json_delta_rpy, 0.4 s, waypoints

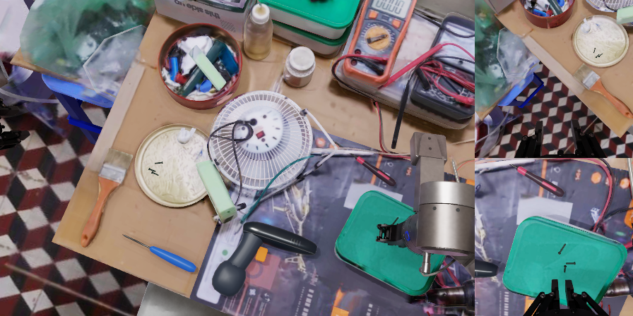R 310 -184 103, 0 0 -100, 14 -99 0, 9. L 291 441 173, 38 -37 -85, -71 -71 0, 37. Camera 132 26 1097, 22 7 -97, 31 -95 0

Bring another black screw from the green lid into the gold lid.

{"right": {"position": {"x": -0.2, "y": -7.8, "z": -4.1}, "rotation": {"roll": 0.1, "pitch": 0.2, "yaw": -0.2}}, "left": {"position": {"x": 0.0, "y": 0.0, "z": 0.1}, "grip": 0.54}}
